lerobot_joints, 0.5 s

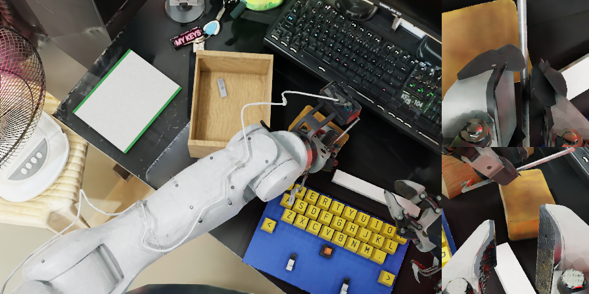R joints -64 -26 25 -74 -50 -24 -50, 411 -261 139, 64 77 -4, 77 -64 0, 22. L joints 47 -97 -38 -59 57 4 -44, 484 -151 94, 41 -52 -75, -66 -74 16, 3. Camera 186 4 1079, 25 4 -97, 17 -98 0
{"right_j1.pos": -64.1, "right_j2.pos": -26.5, "right_j3.pos": 25.4, "right_j4.pos": -74.2, "right_j5.pos": -50.4, "right_j6.pos": -24.1, "right_j7.pos": -49.6, "right_grip.pos": 18, "left_j1.pos": 46.7, "left_j2.pos": -97.4, "left_j3.pos": -38.1, "left_j4.pos": -58.5, "left_j5.pos": 57.4, "left_j6.pos": 3.9, "left_j7.pos": -44.1, "left_grip.pos": 3}

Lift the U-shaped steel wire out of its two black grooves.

{"right_j1.pos": -64.1, "right_j2.pos": -26.5, "right_j3.pos": 25.4, "right_j4.pos": -74.2, "right_j5.pos": -50.4, "right_j6.pos": -24.1, "right_j7.pos": -49.6, "right_grip.pos": 18, "left_j1.pos": 43.3, "left_j2.pos": -100.4, "left_j3.pos": -43.2, "left_j4.pos": -55.0, "left_j5.pos": 49.9, "left_j6.pos": 9.0, "left_j7.pos": -62.2, "left_grip.pos": 0}
